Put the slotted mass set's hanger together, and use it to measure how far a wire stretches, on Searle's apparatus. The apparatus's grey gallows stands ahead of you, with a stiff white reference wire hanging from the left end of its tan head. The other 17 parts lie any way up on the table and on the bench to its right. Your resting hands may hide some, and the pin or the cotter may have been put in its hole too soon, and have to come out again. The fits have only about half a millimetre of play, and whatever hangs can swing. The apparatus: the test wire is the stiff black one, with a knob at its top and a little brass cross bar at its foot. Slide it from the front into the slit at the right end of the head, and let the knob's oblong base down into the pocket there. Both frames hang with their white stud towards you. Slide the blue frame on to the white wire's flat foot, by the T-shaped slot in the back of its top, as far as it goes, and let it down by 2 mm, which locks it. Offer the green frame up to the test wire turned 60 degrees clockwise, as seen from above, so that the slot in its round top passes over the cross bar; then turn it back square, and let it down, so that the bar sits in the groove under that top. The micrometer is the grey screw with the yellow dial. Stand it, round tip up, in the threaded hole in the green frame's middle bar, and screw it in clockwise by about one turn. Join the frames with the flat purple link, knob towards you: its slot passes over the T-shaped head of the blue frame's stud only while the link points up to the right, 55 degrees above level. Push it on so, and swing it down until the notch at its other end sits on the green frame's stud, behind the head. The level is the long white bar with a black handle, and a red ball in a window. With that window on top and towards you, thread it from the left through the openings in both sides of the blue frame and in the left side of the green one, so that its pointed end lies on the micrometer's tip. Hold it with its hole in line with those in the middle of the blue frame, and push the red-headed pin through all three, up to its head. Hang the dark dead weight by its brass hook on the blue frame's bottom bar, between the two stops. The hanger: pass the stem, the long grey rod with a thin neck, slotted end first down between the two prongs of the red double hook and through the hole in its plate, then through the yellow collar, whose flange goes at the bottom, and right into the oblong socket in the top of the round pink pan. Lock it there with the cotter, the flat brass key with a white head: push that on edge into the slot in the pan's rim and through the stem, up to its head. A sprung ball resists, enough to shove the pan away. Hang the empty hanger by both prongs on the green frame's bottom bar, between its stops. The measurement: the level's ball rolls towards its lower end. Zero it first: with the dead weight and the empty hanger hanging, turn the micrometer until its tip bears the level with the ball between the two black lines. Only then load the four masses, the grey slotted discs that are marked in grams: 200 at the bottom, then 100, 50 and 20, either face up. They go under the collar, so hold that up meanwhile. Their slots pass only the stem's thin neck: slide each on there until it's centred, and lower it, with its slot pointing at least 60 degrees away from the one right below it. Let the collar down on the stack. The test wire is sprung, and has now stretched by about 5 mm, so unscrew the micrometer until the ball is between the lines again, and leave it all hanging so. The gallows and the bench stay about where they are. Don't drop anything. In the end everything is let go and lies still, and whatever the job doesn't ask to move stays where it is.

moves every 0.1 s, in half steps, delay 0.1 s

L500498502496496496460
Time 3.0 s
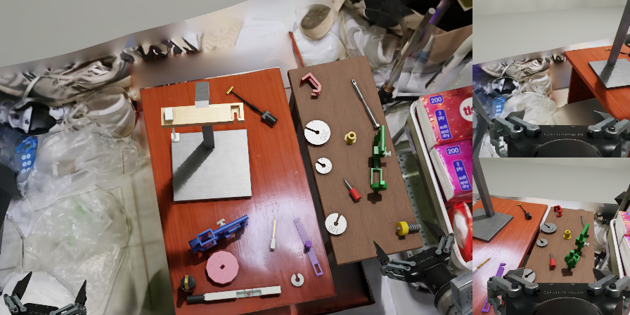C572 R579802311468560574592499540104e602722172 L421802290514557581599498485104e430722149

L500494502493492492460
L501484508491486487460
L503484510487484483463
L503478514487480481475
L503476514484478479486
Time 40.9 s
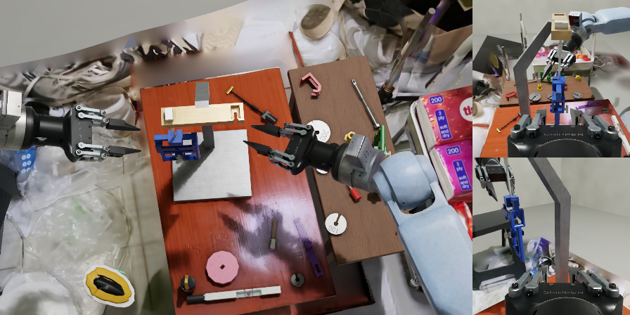C572 R509783352415535539543502590032e604749237 L461761340587549506507501400038e380706249

R526546520496508494500
R528552524496508494500
R536564527495508492500 Le496486506
R525544518498506494500 Le496484506
R523544518498506494500
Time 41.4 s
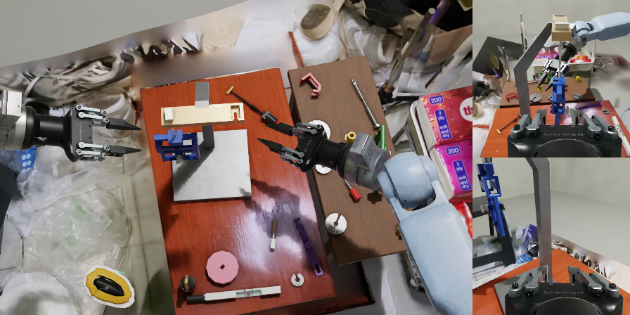C572 R516795358420541543548503588032e603750239 L462761341587549506507501400038e379705250

R528554524495508492500
R534564528493510490500
R523544518496506494500
R523544518498506494500
R530554524497508492500
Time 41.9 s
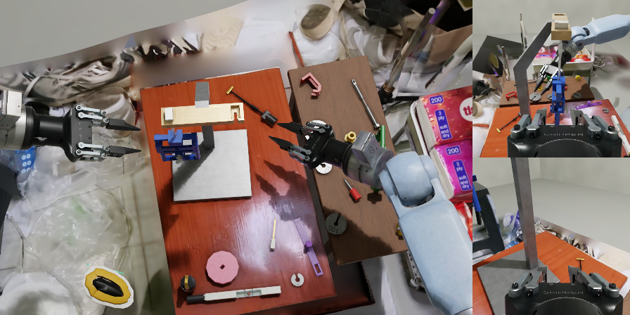C572 R522807363425547546554502584032e601751242 L461761341587549506507501400038e379703250

R534564526495510492500
R523544518496506494500 Le498488504
R521544518496506494500 Le498486506
R520548525498506494500
R520552523498506494500
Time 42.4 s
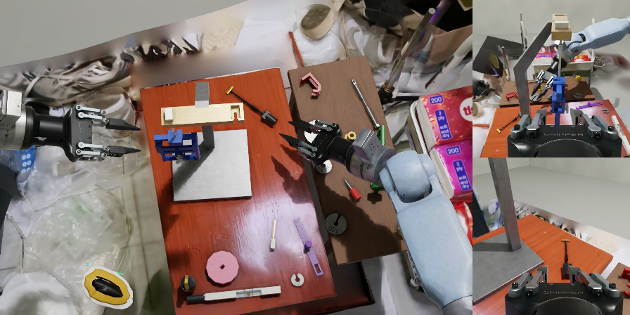C572 R529819368431553549559501581032e599752245 L461761341587549506507501400038e379702250

R515544519496506494500
R511526513498504496500
R497518510
R489516513
R485514511
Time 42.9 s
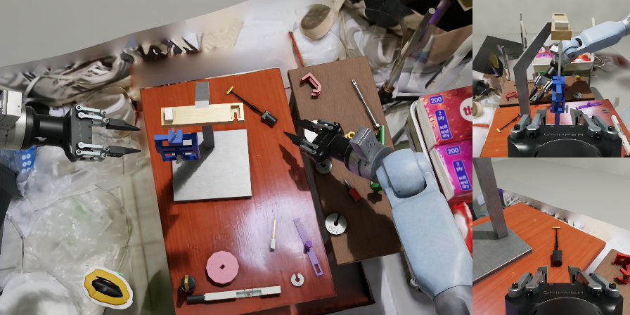C572 R531827372434555551561500579032e595752250 L461761341587549506507501400038e379702250

R489510511
R493510509
R491510509 Le498488506
R491510509 Le498486506
R491510509
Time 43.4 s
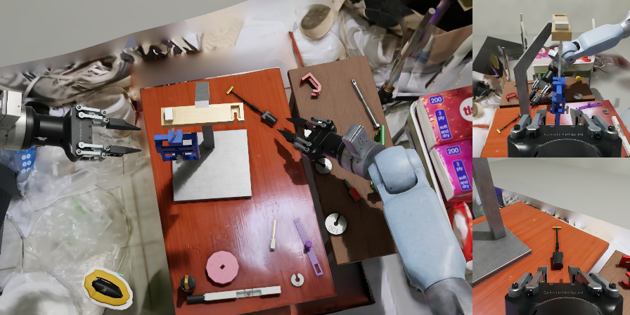C572 R528830374434555551561500579032e592753252 L461761341587549506507501400038e378701251

R496506506
R500502502
hold
hold
R491508509
R485516515500502498500
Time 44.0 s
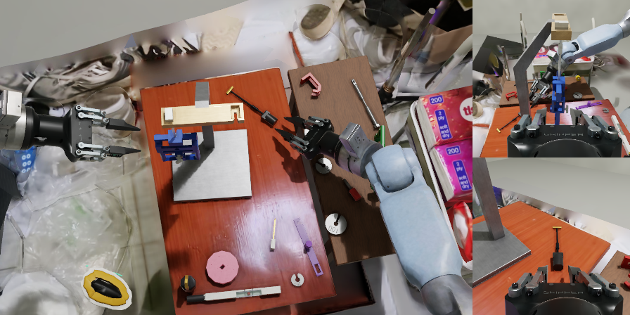C572 R527831375434556551561500579032e591753254 L461761341587549506507501400038e378700251

R483516515
R491510509
R495508508
R493510509
R489510509
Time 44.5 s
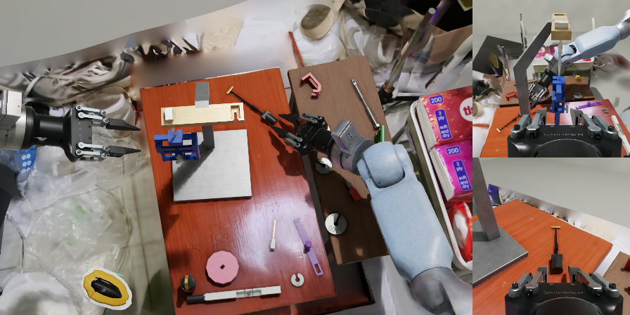C572 R524833378435556551562500579032e588754257 L461761341587549506507501400038e378700251

R490510507
R491508509
R490508507
R494506504
R498504502
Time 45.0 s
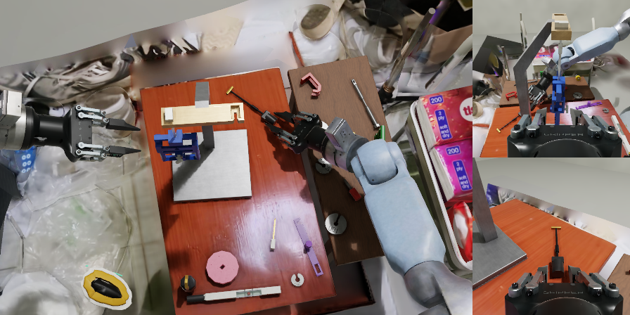C572 R522835380435556551562500579032e585754260 L461761341587549506507501400038e378700251

hold
hold
hold
R500500500500500500468
R500500500500500500468
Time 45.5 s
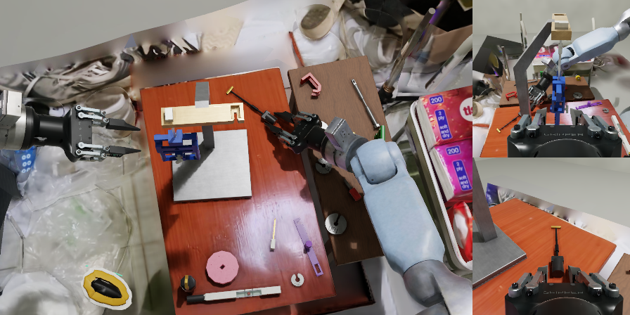C572 R522836380435556551562500579021e585754260 L461761341587549506507501400038e378700251

R500500500500500500479
R500500500500500500483
R500500500500500500483
R500500500500500500483
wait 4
R500480500
R500462500
R494434504506496500490
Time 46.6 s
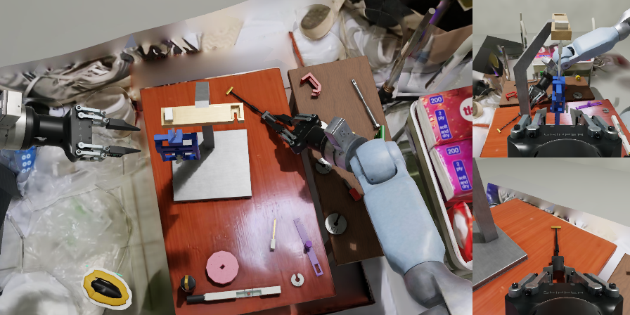C572 R522834379435557551562500579018e586753259 L461761341587549506507501400038e378700251

R488420507512492497490
R479416512521486492490
R471422512529482492490
R465426511533480492490
R467430508531478490490
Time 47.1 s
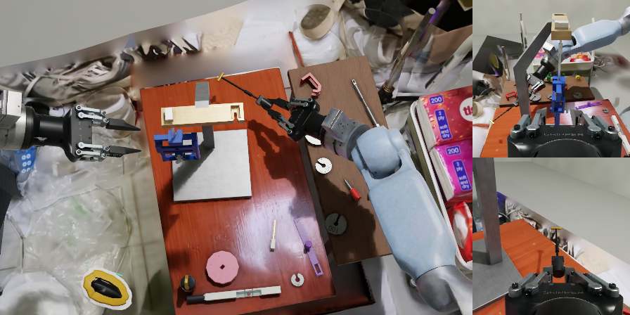C572 R517816382433551553553483583018e591752257 L461761341587549506507501400038e378700251

R469430510531478490490
R469426514531480490490
R467426512531480490490
R467424512533478490490
R469426514533480490490
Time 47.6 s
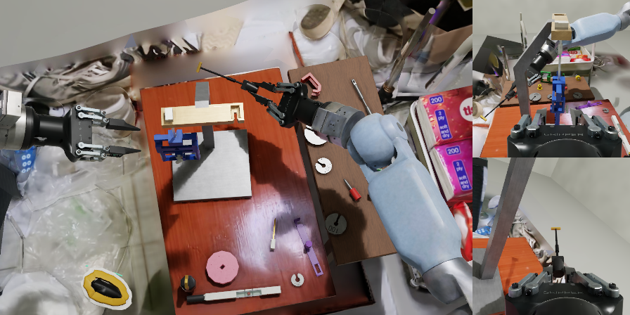C572 R509798384427543553534455583018e595750260 L461761341587549506507501400038e378700251

R469428512531480490490
R467428508531480490490
R469428508531480490490
R470430504531480490490
R470430504533480490490
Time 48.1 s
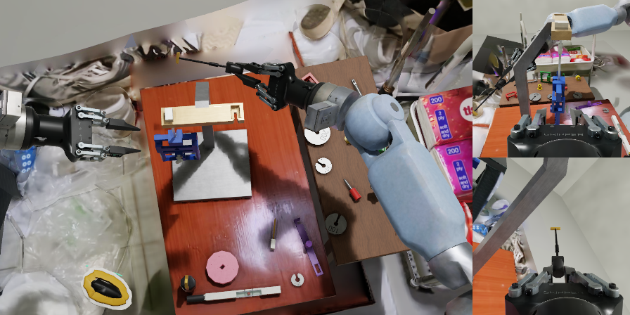C572 R501781387422536550514431571018e597746265 L461761341587549506507501400038e378700251

R470430500533480490490
R470432498531480490490
R471432494531480490490
R471432492531480490490
R471434486531480490490
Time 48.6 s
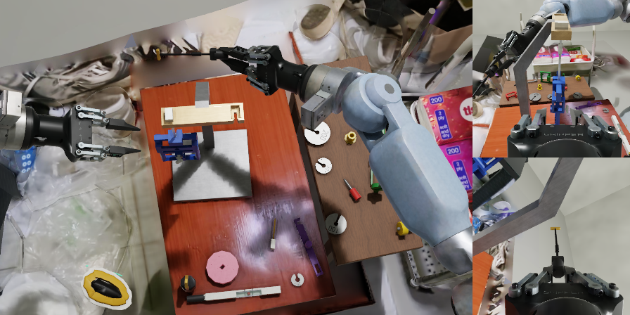C572 R494765386416531545494413549018e599742271 L461761341587549506507501400038e378700251

R471434484531480490490
R472438480531480490490
R472438478533480490490e520470525
R474438474533480490490e526466524
R474440470533480488490
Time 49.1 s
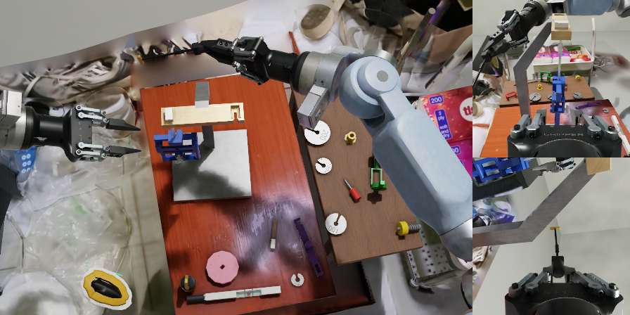C572 R487750381412527538479404519018e602737276 L461761341587549506507501400038e378700251

R471442464531480488490
R473442460531480490490
R484464475520488495490e521472512
R493486490506496500490e517478509
hold
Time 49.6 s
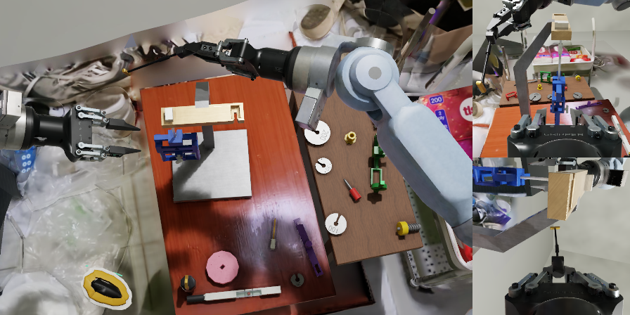C572 R482738374409527532470405494018e605731280 L461761341587549506507501400038e378700251

hold
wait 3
R493478482514492495490
R481460465525484490490
R475446454531478488490
R474450452531478488490e528446526
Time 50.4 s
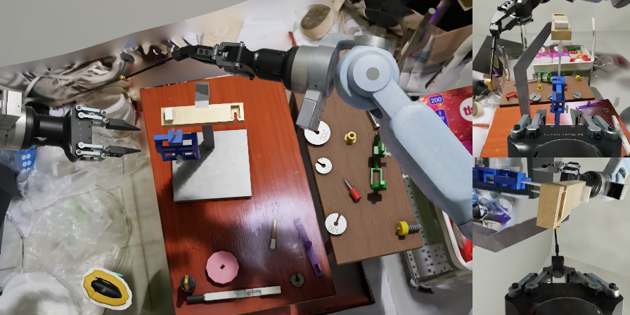C572 R480734370408528528466408481018e607728281 L461761341587549506507501400038e378700251

R479452453531480488490e534436528
R481458453531478486490
R478458449529476486490
R482458451529478486490e516448525
R484462451529478486490e520436527
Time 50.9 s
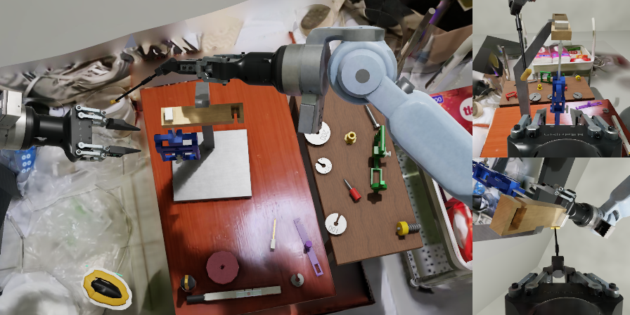C572 R474723358407532518463422450018e612717287 L461761341587549506507501400038e378700251

R486466449529478484490
R486472447527476482490
R488472447527476482490
R494478452525476480490e516404529
R500484452524476478490e518388525
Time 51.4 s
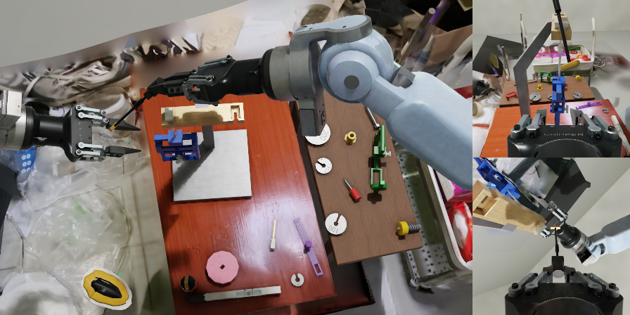C572 R471715345410543508466442426018e614703293 L461761341587549506507501400038e378700251

R509490461526476478490
R513494461524476478490
R524504468522476478490
R530506472522476476490
R541516481520478476490e504404494
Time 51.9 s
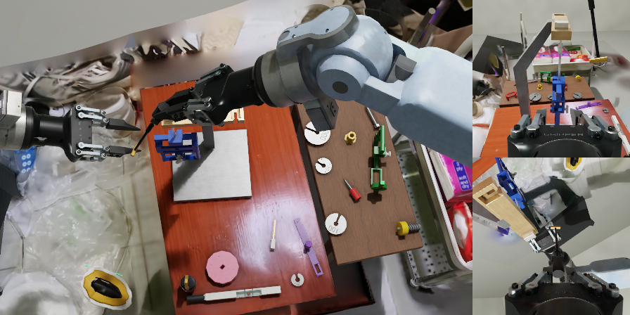C572 R474714335419558500475465410018e617678297 L461761341587549506507501400038e378700251

R545518485522476476490
R556528492520478474490
R560530492518478475490e503440486
R566532495518478475490
R560530498516480477490
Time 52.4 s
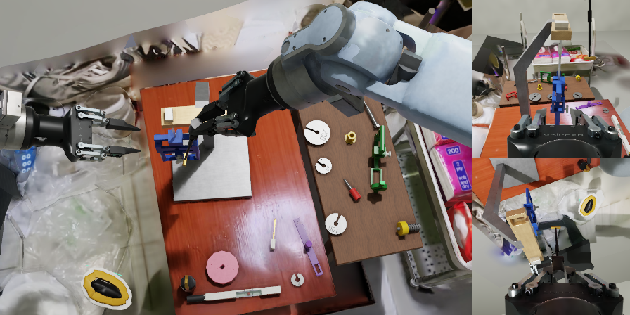C572 R488721332434575496491487401018e618660295 L461761341587549506507501400038e378700251

R538520499511488485490
R530516498509490487490e495452488
R532518498509488487490e491444489
R530516502509490487490
R524514502505492490490
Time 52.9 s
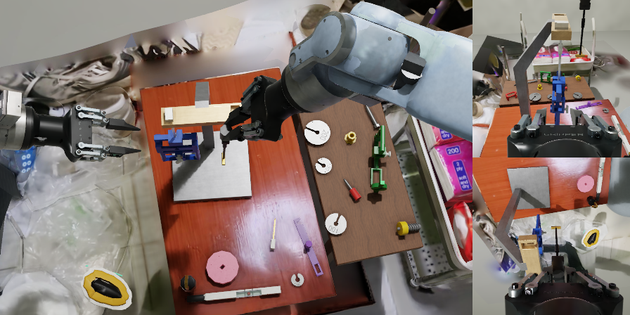C572 R498726331446584497501497400018e617650292 L461761341587549506507501400038e378700251

R512508499504494496490e489466493
R505504508e486460495
R507504516502500496490
R505504518
R503502520502498498490
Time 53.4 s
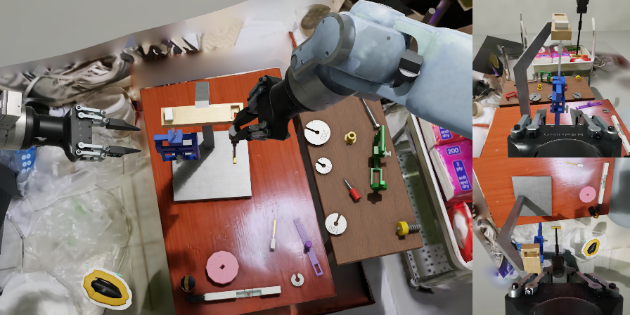C572 R501728332449586497505499400018e615643291 L461761341587549506507501400038e378700251

R503502520e482470499
R503504516e480464497
R505502514
R503502508
hold
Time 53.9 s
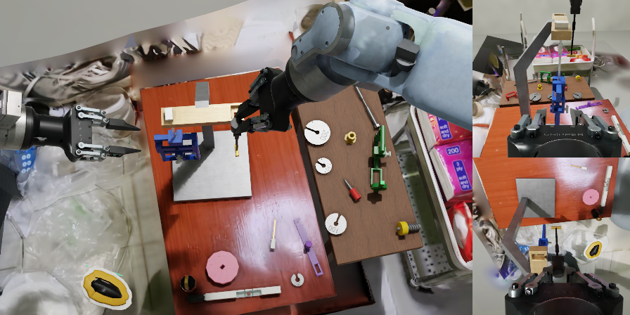C572 R502729335450586496506499400018e612639291 L461761341587549506507501400038e378700251

hold
R499500508502500500490
R499502514
R501502510
R500502504e494488498
Re494488498
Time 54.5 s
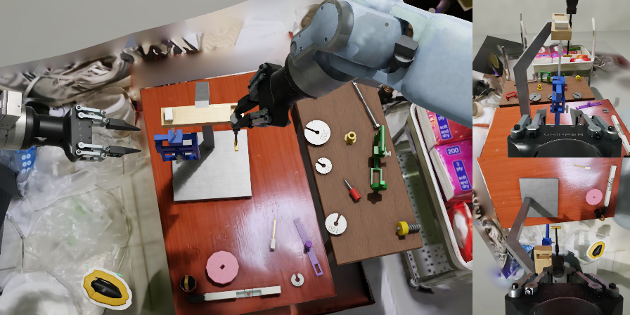C572 R501729337450586497506500400018e611638291 L461761341587549506507501400038e378700251

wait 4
R502500500
hold
hold
Re498490496
Re498490496
hold
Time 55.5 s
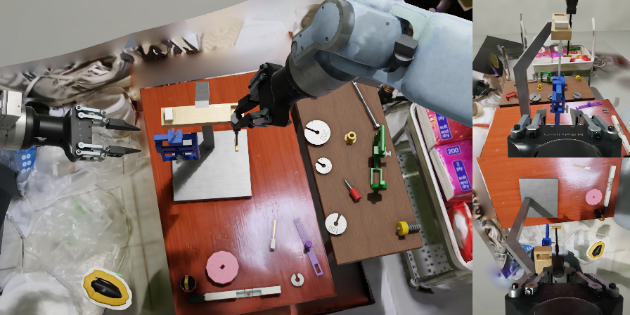C572 R502729337450586497506500400018e611636291 L461761341587549506507501400038e378700251

hold
hold
R498502496
R498502496
hold
Re498492496
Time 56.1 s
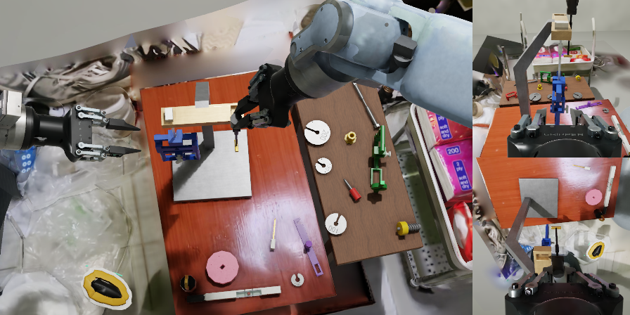C572 R501729337450586497506500400018e610636291 L461761341587549506507501400038e378700251

Re498492496
hold
hold
R500500504
R501500510
R501500514
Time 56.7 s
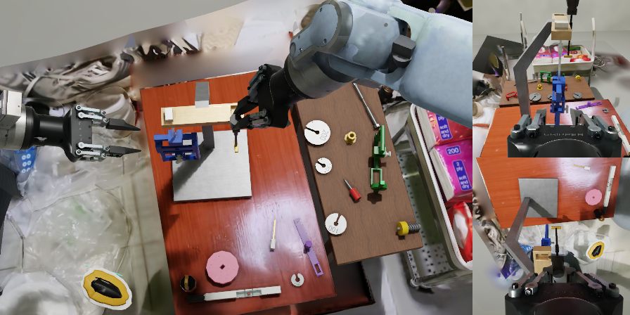C572 R501729337450586497506500400018e609635291 L461761341587549506507501400038e378700251

R501502514
R501502514e486486501
R501502514e486484501
R503498516
R501498516
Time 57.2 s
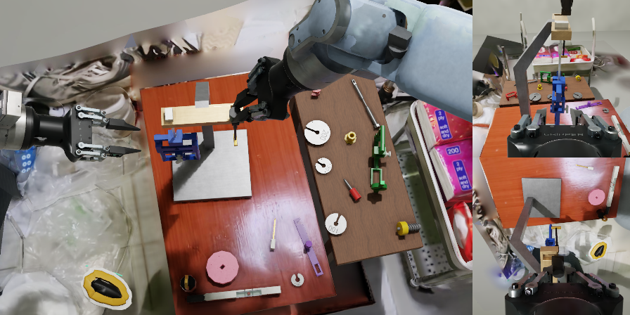C572 R501729340450586497506500400018e607633292 L461761341587549506507501400038e378700251

R499500516
R499502514
R501500508
R500498504
hold
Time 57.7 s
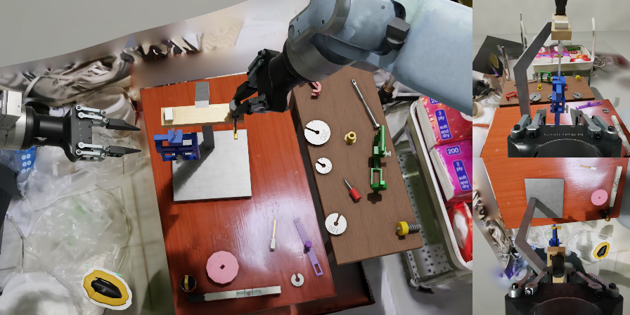C572 R501729343450586497506500400018e606633293 L461761341587549506507501400038e378700251

hold
R500504504
R500510506
R500514504
R500514502
R500510500
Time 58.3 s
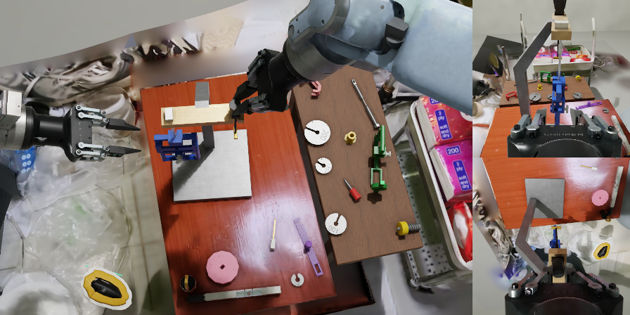C572 R501731343450586497506500400018e605634293 L461761341587549506507501400038e378700251

R500504500
hold
hold
R500502500502500500515
R500502500502500500515
R500502500500500500513
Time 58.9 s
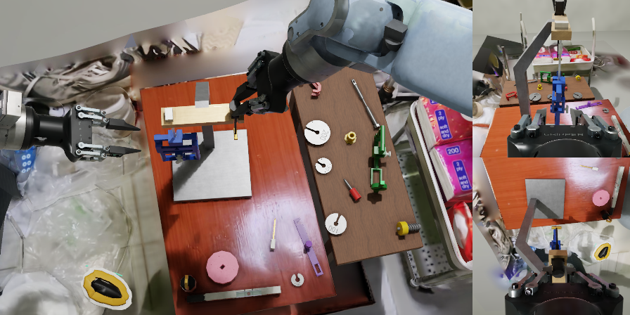C572 R501731343450586498506501400023e605634294 L461761341587549506507501400038e378700251

hold
hold
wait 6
R510484501
R520466501
R535452507502504500500
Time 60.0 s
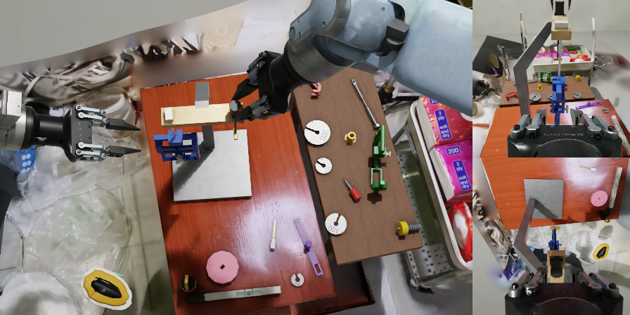C572 R502730343450586497506500400032e606634293 L461761341587549506507501400038e378700251

R547450509500508500500
R551492506498520498491
R549536506498528496491
R538546495496522496493
R536546497496522496500e511498485
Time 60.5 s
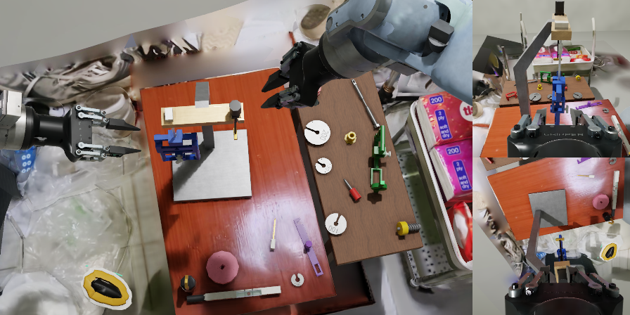C572 R513727345451587504491499400025e614634286 L461761341587549506507501400038e378700251

R540552501496528496500e511496485
R538546499498522494500
R538544497496524496500
R540550501496528496500
R538548497496522496500e501492492
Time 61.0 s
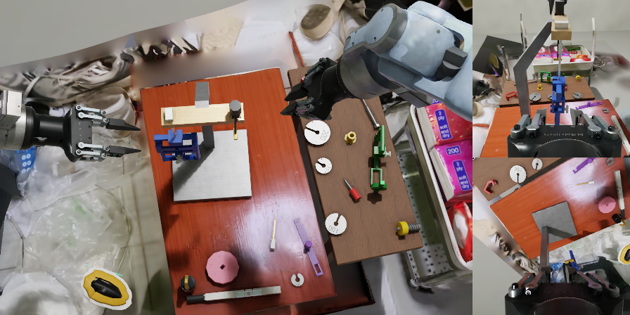C572 R523739347455589512468497405023e618635283 L461761341587549506507501400038e378700251

R536546495496522496500e494484494
R546550505498528494500
R538544499496524496500
R536546497496524496500e498498500
R542552501496528496500e494494502
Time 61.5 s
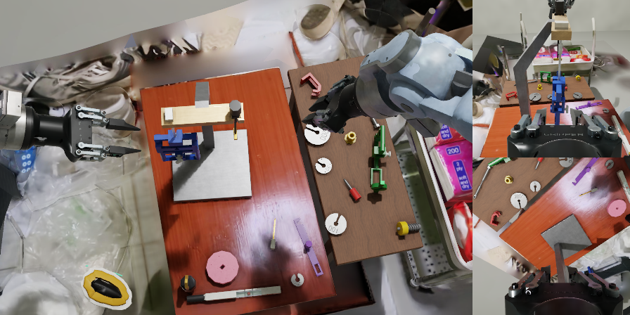C572 R533751348461590519447495415023e620636282 L461761341587549506507501400038e378700251

R540546497496522496500
R538546499498522496500
R542552503498528496500e497506508
R536548497496524496500e491500511
R538546497496522496500
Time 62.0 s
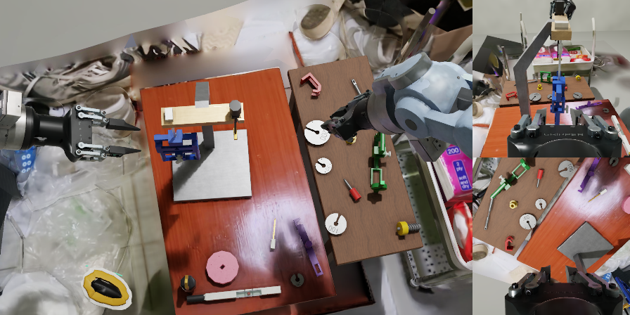C572 R543763349469592525429495430023e619637283 L461761341587549506507501400038e378700251

R542550501496526496500
R540546499496524496500
R538544503496524496500
R542552505496528496500
R538546503498524496500
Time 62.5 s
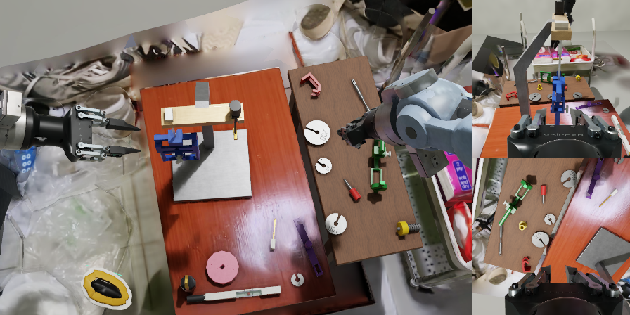C572 R552774350477593528415495448023e619641286 L461761341587549506507501400038e378700251

R540546501498524496500
R544550505496528496500
R540546503496524496500
R538544505498524496500
R541548507498528496500
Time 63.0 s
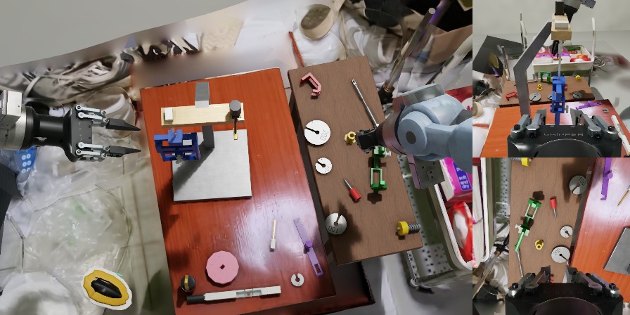C572 R563786351487595529405496469023e619647289 L461761341587549506507501400038e378700251

R536544503496524496500
R537544507498524496500e503536510
R541548511498528496500e505540512
R536544503496524498500
R533542508498520498500
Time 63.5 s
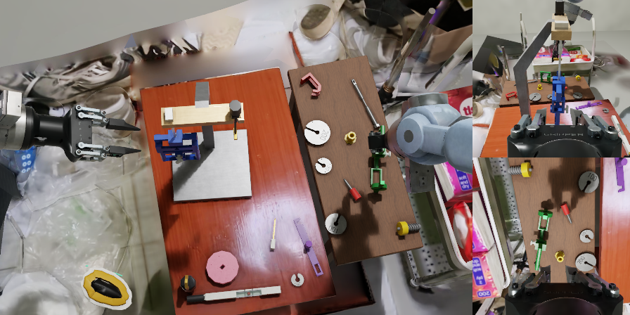C572 R573798352497596528400498493023e619656293 L461761341587549506507501400038e378700251

R529542510500518496500
R529542506498516496500
R521532507498512498500
R513518507500508498500
R502516506
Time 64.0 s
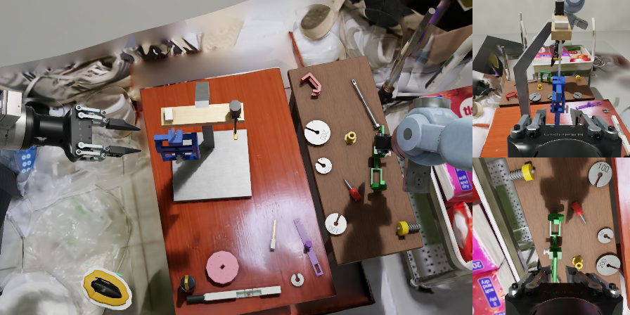C572 R580808353502596527400500507023e617662296 L461761341587549506507501400038e378700251

R499518508
R500518506
R498514506e500516502
R498512506
R500514504
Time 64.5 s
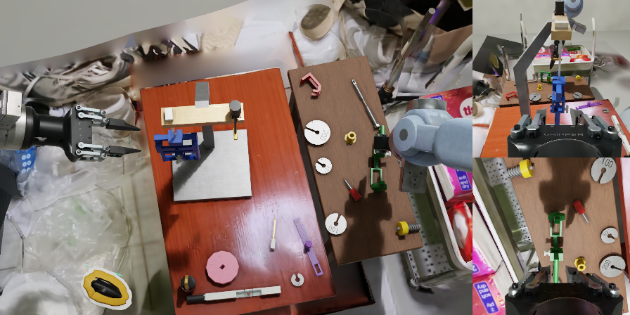C572 R580812355503596527400501508023e615665298 L461761341587549506507501400038e378700251

R500514504
R496510506
R498502506
hold
hold
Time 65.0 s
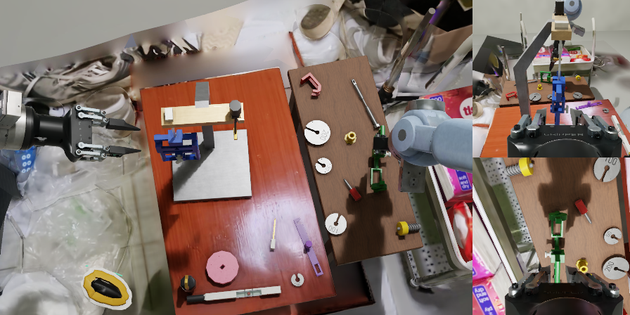C572 R580815355503596527400501508023e614667299 L461761341587549506507501400038e378700251

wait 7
R500514502
R500526504
R502528502498502498500
R502516502
R500512504
R502514502
